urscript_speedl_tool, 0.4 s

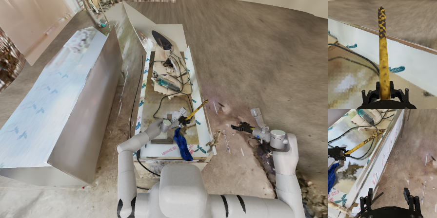R 513 803 515, -32 60 73, 93 4 38, 70. L 208 970 674, 74 41 54, 59 0 -81, 22. Camera 1051, 1 78 63, 100 -1 0

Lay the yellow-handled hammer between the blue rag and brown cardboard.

speedl(in_tool([0.000, 0.000, 0.000, 0.00, 0.00, 0.00]), a=5) # right
rq_move(0) # right
speedl(in_tool([-0.013, -0.068, -0.008, 0.91, -0.25, -0.53]), a=5) # left
rq_move(255) # left
